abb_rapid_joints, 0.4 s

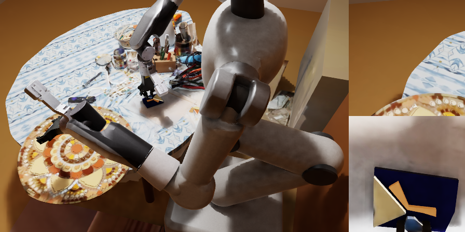R joints 90 35 -128 -98 5 14 51, 351 -162 21, -1 0 -100, 68 73 -1, 18. L joints -16 18 7 -103 -27 61 8, 563 227 184, 79 -11 -60, -14 -99 -1, 69. Camera 15 655 924, 17 -62 -77, -97 -26 0
T_ROB_R: MoveAbsJ [90.0,35.2,-127.5,-97.7,4.6,14.2,50.9], vmax, fine, tool0;
T_ROB_R: g_MoveTo 17.6;
T_ROB_L: MoveAbsJ [-15.8,18.4,7.2,-102.9,-27.3,61.5,8.0], vmax, fine, tool0;
T_ROB_L: g_MoveTo 69.3;

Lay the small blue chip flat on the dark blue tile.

T_ROB_R: MoveAbsJ [88.8,35.6,-126.3,-97.5,3.4,14.2,51.6], vmax, fine, tool0;
T_ROB_R: g_MoveTo 4.6;
T_ROB_L: g_MoveTo 69.4;
